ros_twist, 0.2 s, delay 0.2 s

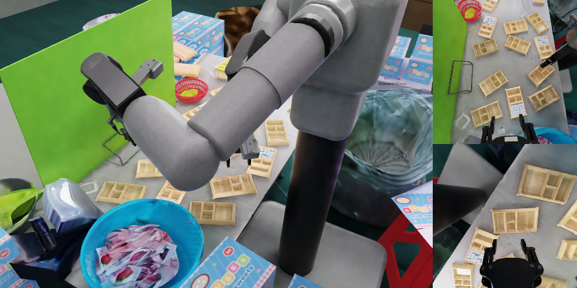R 200 69 76, -1 2 -100, 81 59 0, 55. L 386 255 200, 1 -34 -94, -100 -2 0, 55. Camera -169 837 849, 39 -67 -64, -87 -50 -1

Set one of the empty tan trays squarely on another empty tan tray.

right_twist: {linear: {x: -0.010, y: 0.026, z: -0.031}, angular: {x: -0.03, y: -0.02, z: 0.05}}
right_gripper: {position: 0.054}
left_twist: {linear: {x: 0.000, y: 0.000, z: 0.000}, angular: {x: 0.00, y: 0.00, z: 0.00}}
left_gripper: {position: 0.054}
